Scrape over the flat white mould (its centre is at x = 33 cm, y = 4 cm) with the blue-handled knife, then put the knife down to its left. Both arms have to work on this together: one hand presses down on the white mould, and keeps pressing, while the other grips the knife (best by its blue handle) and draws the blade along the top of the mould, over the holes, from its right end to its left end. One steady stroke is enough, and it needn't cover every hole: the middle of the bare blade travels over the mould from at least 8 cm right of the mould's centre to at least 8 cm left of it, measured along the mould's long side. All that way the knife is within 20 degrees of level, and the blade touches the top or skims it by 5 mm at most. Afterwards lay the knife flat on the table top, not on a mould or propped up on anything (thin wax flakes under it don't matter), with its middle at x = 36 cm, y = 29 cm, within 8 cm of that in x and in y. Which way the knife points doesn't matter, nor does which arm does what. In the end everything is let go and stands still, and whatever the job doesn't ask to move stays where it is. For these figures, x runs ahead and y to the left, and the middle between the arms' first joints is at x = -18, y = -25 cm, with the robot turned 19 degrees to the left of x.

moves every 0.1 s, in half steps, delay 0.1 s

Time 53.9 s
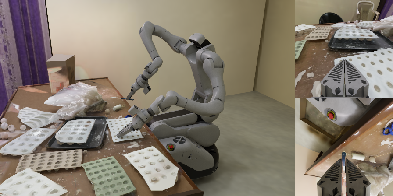C521 R465687740442578524466504406013e497558760 L455701609421561495494500600000e605650607

R534486439497460499490 L504510500
R533488437496458500490 L504508500
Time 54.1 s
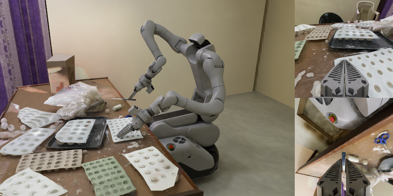C521 R469687734440579515480503402013e498555758 L455701609421561495494500600000e605650607

R536492438496458500490 L504510500
R534496443496460502490 L504510500
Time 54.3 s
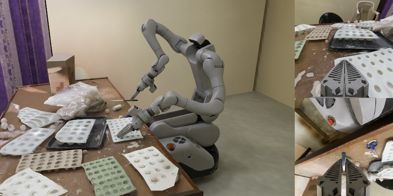C521 R472686729439579507491502400013e499554757 L455701609421561495494500600000e605650607

R531498442496460502490e521476460 L504508500
R529500443498460501490e524474456 L504508500
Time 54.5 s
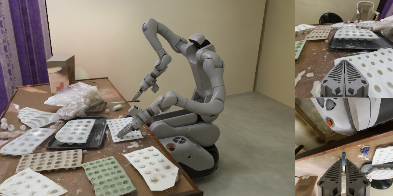C521 R475686723439579497505500400013e501552754 L455701609421561495494500600000e605650607

R531502447498460501490 L504508500
R530506445498460501490 L506510499
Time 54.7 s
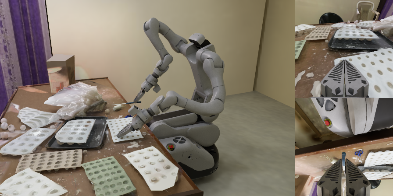C521 R478687718440579488518499402013e503550750 L455701609421561495494500600000e605650607

R528508446499460503490 L506510499e505492491
R526512445499460503490 L504508500e505490491
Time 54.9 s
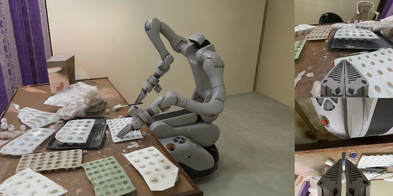C521 R482688711442578477535499406013e505549745 L455701609421561495494500600000e605649606

R525516447498460501490 L506510499
R523522448498460501490 L504510500
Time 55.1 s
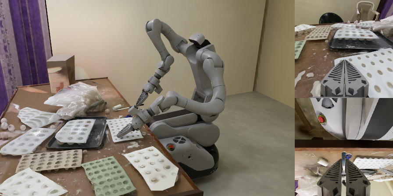C521 R483690707445578471544498410013e506549742 L455701609421561495494500600000e605649606

R522524451501462502490e523508444 L504510500
R514516467501476502490e516508458 L504510500
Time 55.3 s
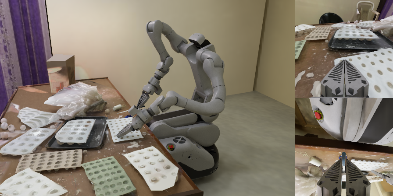C521 R485692701449578463557498418013e508549737 L455701609421561495494500600000e605649606

R511518475501478502490 L506510499
R508520474500478500490 L506510499
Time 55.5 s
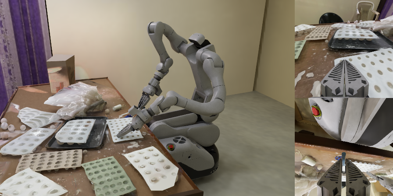C521 R486694699451578460562499422013e509550733 L455701609421561495494500600000e605649606

R510520474500478500490 L504508500
R510518478500482500490 L504508500
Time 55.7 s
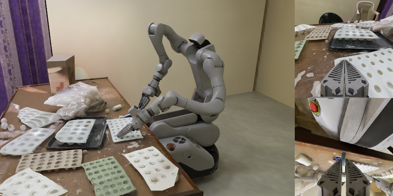C521 R486695697454578457567499425013e510551732 L455701609421561495494500600000e605649606

R509512485500490500490 L504510500
R505510491 L506510499
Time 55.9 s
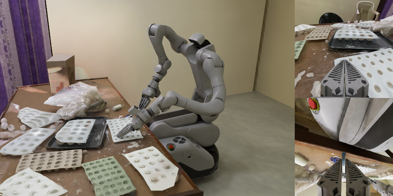C521 R487697696455578456569499428013e510553730 L455701609421561495494500600000e605649606

R502512495 L506510499
R503514497e485516507 L504508500
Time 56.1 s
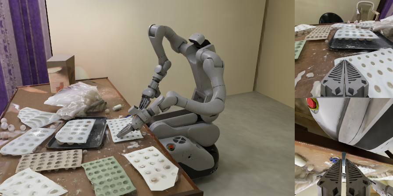C521 R487697696455578455569499428013e509554730 L455701609421561495494500600000e605649606

R501514497e484516509 L504508500
R500512500 L506510499
